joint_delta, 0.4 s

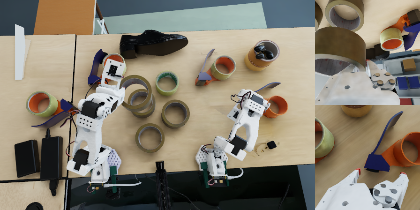R joints 30 -14 27 51 -92, 188 -331 70, 35 -31 -88, -62 -79 4, 68. L joints 21 -22 -13 86 95, 205 115 184, 58 -24 -78, 37 93 -1, 9. Camera 6 14 696, 26 -3 -96, -5 -100 2

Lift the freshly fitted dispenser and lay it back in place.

R499557510435500501 L500500500500500491
